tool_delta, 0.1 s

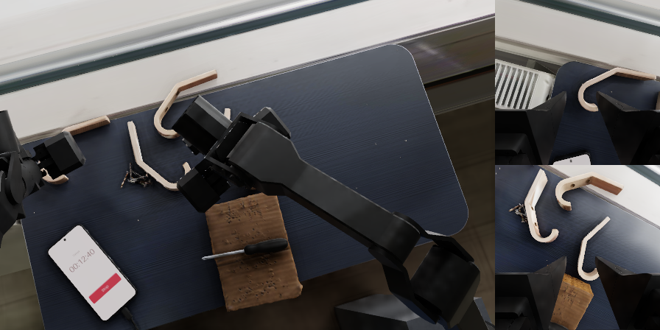R -31 817 211, -17 95 25, 75 -4 66, 44. L -369 848 203, -20 91 36, 87 -1 50, 46. Camera 904, 0 97 24, 100 0 0

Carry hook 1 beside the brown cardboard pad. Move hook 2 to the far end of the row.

R519509507499504517501 L500500500500500500499
